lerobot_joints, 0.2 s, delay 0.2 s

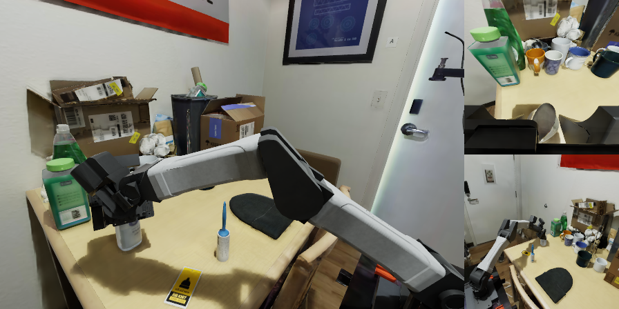R joints 31 151 130 -21 43 30, 595 243 84, 82 -30 -48, -34 -94 1, 74. Camera 107 409 425, 61 -72 -33, -75 -66 5
{"j1.pos": 31.1, "j2.pos": 151.0, "j3.pos": 130.0, "j4.pos": -20.6, "j5.pos": 42.9, "j6.pos": 30.3, "grip.pos": 100}

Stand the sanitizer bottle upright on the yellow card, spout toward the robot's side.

{"j1.pos": 31.1, "j2.pos": 151.1, "j3.pos": 130.0, "j4.pos": -20.8, "j5.pos": 42.9, "j6.pos": 30.3, "grip.pos": 97}
